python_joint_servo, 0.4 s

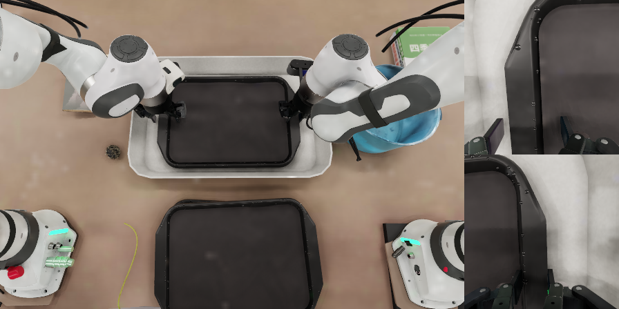R joints 24 21 17 -139 -2 164 41, 368 -177 25, 0 11 -99, 3 -99 -11, 34. L joints -29 20 -11 -141 12 160 -50, 358 215 23, 0 0 -100, 2 -100 0, 70. Camera 1 3 860, 28 1 -96, 2 -100 0
right.servo_j([0.410, 0.366, 0.292, -2.429, -0.036, 2.858, 0.715])
right.gripper.move(0.034)
left.servo_j([-0.502, 0.347, -0.193, -2.465, 0.203, 2.796, -0.876])
left.gripper.move(0.070)

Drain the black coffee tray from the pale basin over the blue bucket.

right.servo_j([0.408, 0.369, 0.290, -2.426, -0.035, 2.847, 0.713])
right.gripper.move(0.000)
left.servo_j([-0.496, 0.340, -0.197, -2.471, 0.200, 2.795, -0.872])
